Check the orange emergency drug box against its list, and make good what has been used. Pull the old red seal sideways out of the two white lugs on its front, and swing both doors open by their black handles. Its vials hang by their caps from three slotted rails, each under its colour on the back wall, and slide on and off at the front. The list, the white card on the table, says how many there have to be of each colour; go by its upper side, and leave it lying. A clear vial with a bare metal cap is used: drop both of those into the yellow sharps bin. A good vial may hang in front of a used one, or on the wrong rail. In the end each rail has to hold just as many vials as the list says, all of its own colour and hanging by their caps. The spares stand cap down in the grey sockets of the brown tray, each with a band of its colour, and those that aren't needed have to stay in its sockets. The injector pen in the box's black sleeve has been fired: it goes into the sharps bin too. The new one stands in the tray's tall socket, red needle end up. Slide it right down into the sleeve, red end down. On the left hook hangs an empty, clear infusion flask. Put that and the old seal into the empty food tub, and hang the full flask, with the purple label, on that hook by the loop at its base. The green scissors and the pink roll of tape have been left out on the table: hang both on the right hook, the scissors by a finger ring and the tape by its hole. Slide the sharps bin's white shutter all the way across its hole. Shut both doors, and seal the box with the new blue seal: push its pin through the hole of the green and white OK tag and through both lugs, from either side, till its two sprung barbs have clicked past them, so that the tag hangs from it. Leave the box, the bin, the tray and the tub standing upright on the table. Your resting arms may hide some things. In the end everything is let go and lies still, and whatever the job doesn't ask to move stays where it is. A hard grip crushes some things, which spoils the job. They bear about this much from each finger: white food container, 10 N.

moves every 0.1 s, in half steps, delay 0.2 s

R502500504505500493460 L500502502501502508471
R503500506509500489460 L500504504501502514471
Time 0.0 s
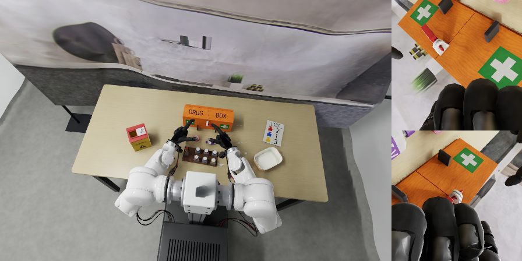C563 R530806398402515514482472406094e591779280 L506810407597522510488504599097e429779298

R505502514522502476468 L503504508503504530491
R508502519533502465485 L505508510502508544500
R508504519534500462495 L505502512505510548500
R510504521534500460500 L505502512505510548500
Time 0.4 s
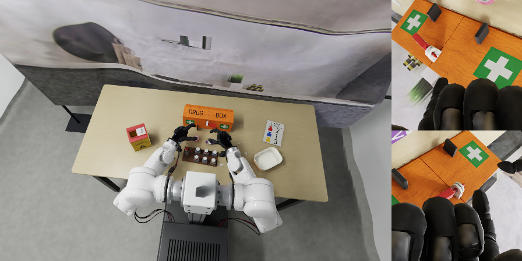C563 R531807400405527518478487403039e592779281 L506812408592539509490502599067e427778300

R510504521532502461500 L507504511505510548500
R510504521532504461500 L507504513505508548500
R508504521534502460500 L509504513505508548500
R508506521534502460500 L509502513505510548500
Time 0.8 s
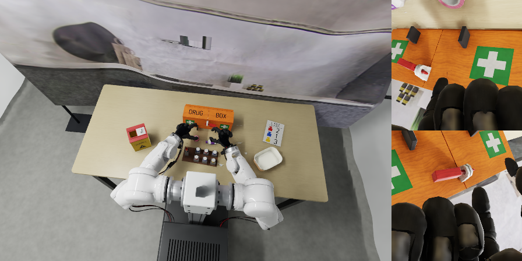C563 R534808405417548529478518404036e593778285 L506815410572569505496497600067e423776308

R510506523532502461500 L509502513503510548500
R510506523532502463500 L509504513505510548500
R512504523534502460500 L511504513505510548500
R512506521534502460500 L511508511503510548500
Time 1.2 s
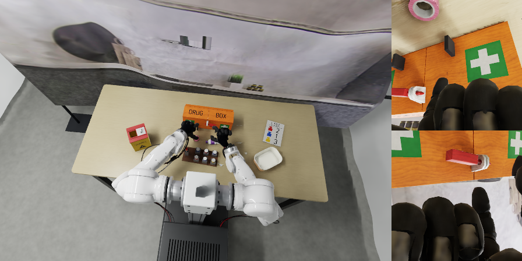C563 R536808409434561544486547413036e594778289 L506817412542591503504495600067e424775319

R510506523534502460500 L511506513505508548500
R512506523532502461500 L511508513505510550500
R510504523532502461500 L511506509501508534500
R510504523534502460500 L509502507500504520500
